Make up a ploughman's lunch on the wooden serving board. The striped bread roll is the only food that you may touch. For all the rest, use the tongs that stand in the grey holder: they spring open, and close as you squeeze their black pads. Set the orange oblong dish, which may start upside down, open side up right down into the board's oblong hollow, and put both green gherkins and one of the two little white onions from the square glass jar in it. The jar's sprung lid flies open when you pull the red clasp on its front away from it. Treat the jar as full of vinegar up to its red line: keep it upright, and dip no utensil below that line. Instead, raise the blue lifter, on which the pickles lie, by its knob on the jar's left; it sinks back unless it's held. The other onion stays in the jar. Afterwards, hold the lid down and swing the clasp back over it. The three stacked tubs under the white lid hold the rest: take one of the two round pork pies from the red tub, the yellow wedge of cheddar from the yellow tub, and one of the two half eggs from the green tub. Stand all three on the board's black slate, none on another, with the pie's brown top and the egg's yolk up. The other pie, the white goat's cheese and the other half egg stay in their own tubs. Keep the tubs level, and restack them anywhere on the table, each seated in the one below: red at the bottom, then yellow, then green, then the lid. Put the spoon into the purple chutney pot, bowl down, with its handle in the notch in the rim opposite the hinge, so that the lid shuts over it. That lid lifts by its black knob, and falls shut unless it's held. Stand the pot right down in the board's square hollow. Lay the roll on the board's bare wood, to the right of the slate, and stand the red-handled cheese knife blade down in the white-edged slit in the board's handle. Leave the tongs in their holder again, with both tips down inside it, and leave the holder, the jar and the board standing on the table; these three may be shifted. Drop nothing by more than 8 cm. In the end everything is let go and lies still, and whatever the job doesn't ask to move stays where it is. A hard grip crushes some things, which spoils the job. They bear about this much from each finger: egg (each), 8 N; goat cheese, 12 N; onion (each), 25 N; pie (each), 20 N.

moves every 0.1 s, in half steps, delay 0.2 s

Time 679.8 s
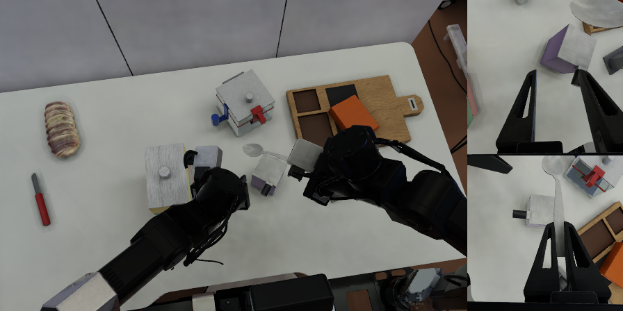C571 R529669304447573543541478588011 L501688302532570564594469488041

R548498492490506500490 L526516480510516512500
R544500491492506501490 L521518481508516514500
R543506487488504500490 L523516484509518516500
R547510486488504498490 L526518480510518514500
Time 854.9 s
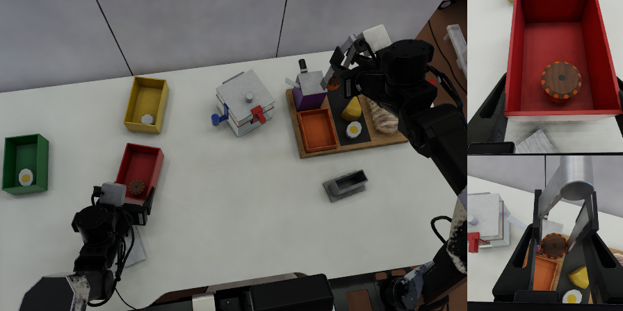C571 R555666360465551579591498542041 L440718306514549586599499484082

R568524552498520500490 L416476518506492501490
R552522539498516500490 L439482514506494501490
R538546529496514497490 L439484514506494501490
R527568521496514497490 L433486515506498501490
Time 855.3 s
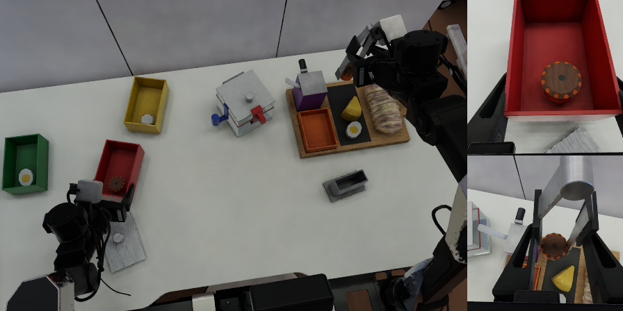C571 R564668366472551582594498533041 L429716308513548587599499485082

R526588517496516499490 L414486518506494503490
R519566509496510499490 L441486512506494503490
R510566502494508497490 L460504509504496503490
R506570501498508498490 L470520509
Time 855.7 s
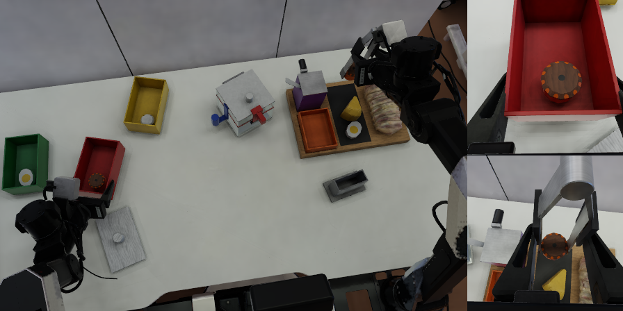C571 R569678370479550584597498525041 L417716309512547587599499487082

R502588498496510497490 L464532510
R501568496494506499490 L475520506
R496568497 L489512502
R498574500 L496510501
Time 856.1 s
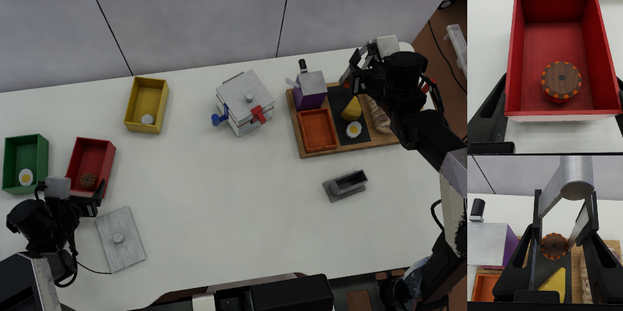C571 R570689371485550585598498519041 L412721311511547587599500487082

R500564498 L497508504
R501554496492500497490 L498504502502498500516
R500536500 L498502500500498500516
R500520500498500498514 L498502500500500500513
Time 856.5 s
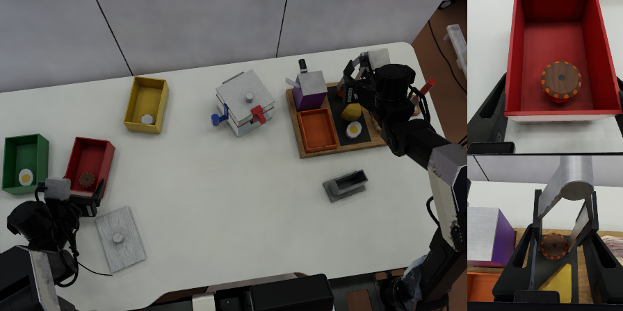C571 R570699371485551585598498519041 L411722311511545589599501487083

R500516498498500498505
R500512498 L498496502
R500514498
R500514498
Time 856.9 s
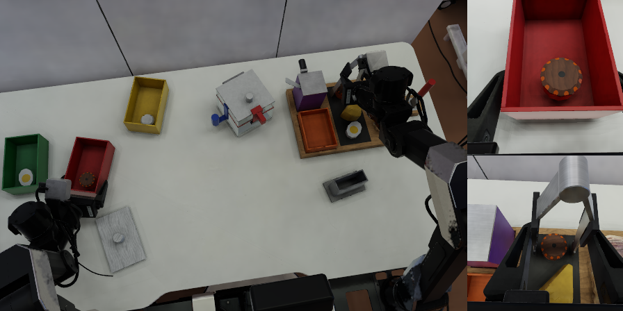C571 R570700371484550585598498519049 L411723311511546588599501488097

R502514498
R502512498
R502512498 L498472486
R500510498 L497446473
R500510498 L494422466
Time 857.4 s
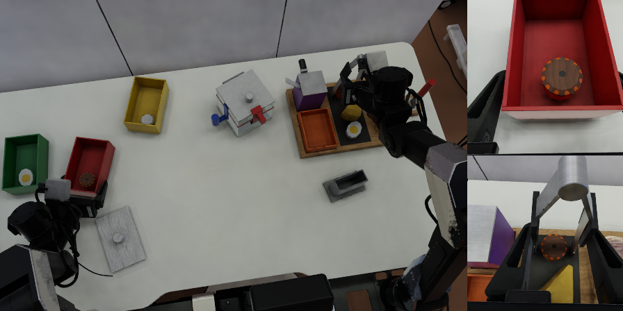C571 R570700371484550585598498519048 L411723310511546588599500488097

R502510498 L493440481
R502486498 L495470491
R502468498 L498494498
R500456500
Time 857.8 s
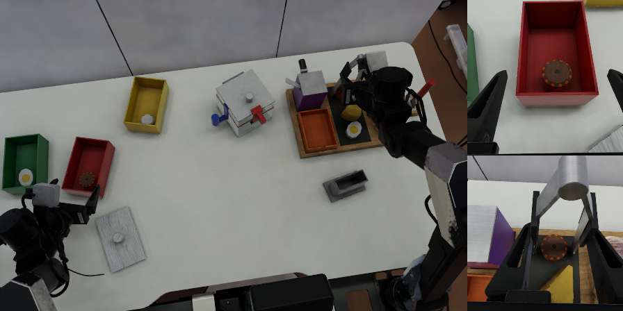C571 R570700371485550585598498519048 L410712306511545589599501488097

R500446502
R497442504508500503500
R499440506510500504500
R499446504510500504500
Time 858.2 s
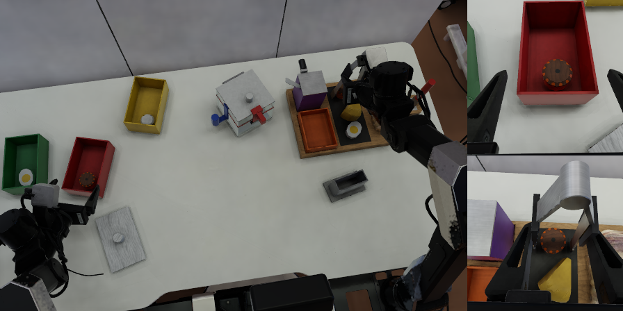C571 R570699370486556582598497519048 L410712305511545588599500488097

R497450504510500504495
R497452504510500504505
R497452504510500504500
R499452504508500503500
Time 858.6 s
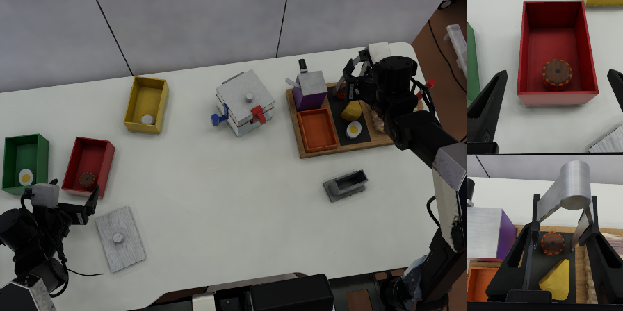C571 R570695370486555582598497519047 L410712305511545588599501488097

R499458504508500503500
R499462504510500504500
R498470502510500504500
R498470502508500503500
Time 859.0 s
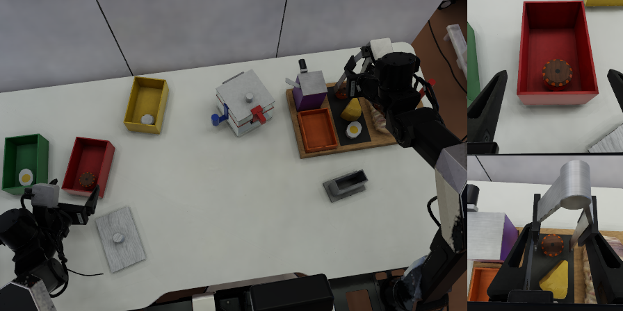C571 R570692371486555582598497519046 L410712305511545588599501488097

R500472502508500503500
R500472502508500503500
R500474502508500503500
R500484502
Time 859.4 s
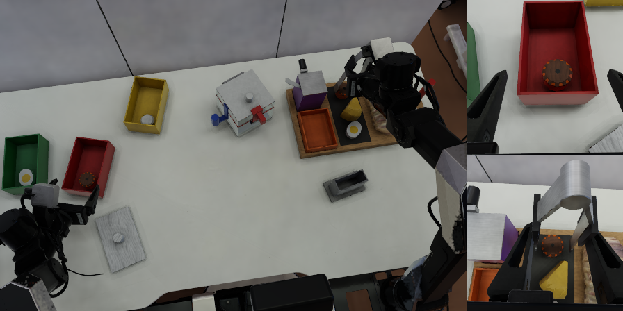C571 R570691371485554583598497519046 L410712305511545588599501488097

R500492502
hold
hold
hold
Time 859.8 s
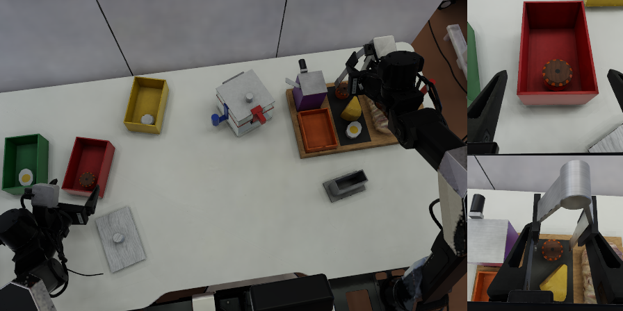C571 R570688371485552584598497519046 L410712305511545588599501488097

L518498525
L536496549
L552494562
L554498562
L554498564
L552498564
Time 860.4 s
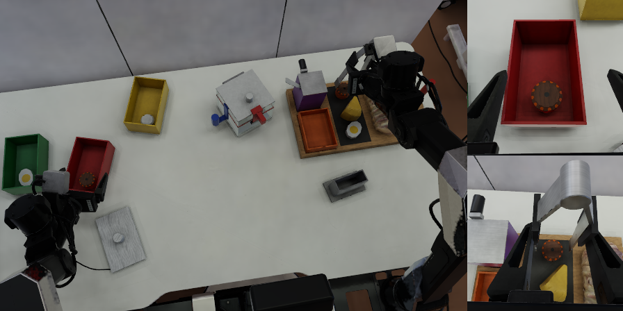C571 R570688371485552584598498519046 L415711313509545589599501489097

L552498564500502498500
L552500564
L554500564
L554500564
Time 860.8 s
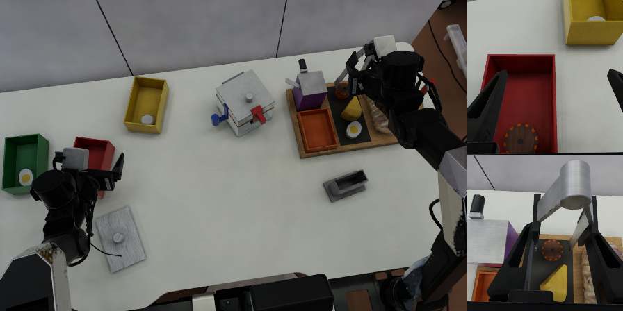C571 R570688371485552584598498519046 L424709325509545589599501489097

L552502562
L547502555
L536504539
L529510531
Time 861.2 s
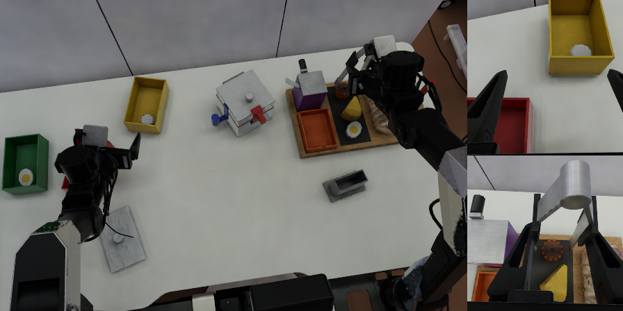C571 R570688371485552584598498519046 L433708337510544589599501489097

L524514528
L522518528
L516516523
L513514518
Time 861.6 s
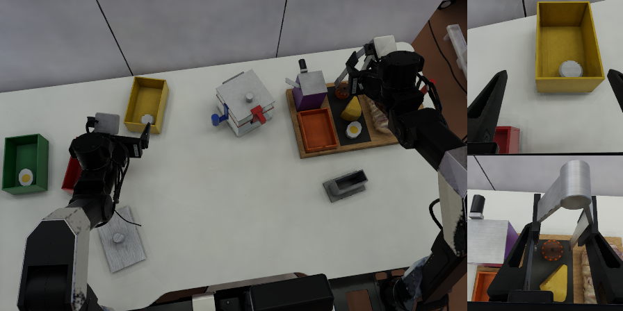C571 R570688371485552584598498519046 L437709343510544589599501488097

L514512515
L514512513
L514512513
L512514514
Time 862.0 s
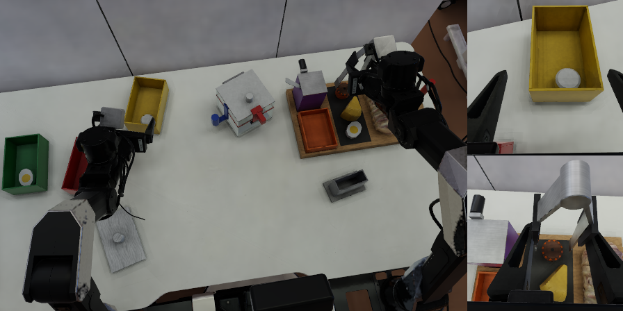C571 R570688371485552584598498519046 L439710346510544589599501488097

L510512510
L507510505
L506508501
L504506501
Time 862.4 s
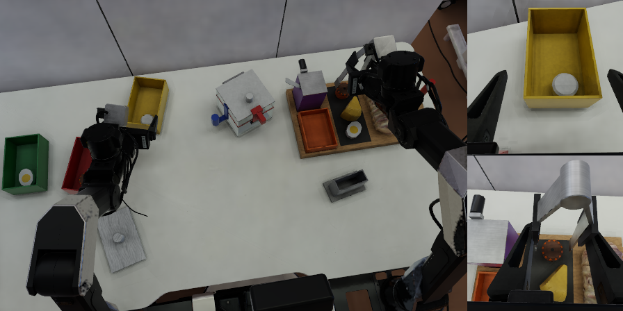C571 R570688371485552584598498519046 L440711348510544589599501488097

L504508501
L504508501
L504506501
hold
hold
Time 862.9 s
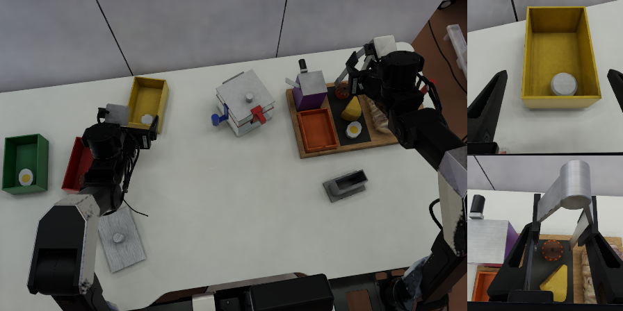C571 R570688371485552584598498519046 L441711349510545589599500488097

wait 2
L504520511
L508540522
L510556526
L508556526
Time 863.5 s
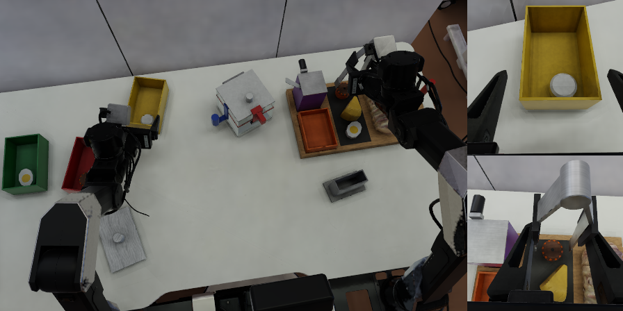C571 R570688371485552584598498519046 L441713350510544589599500489097

L503530517
L501514508
L499504506
L499498504502502500463
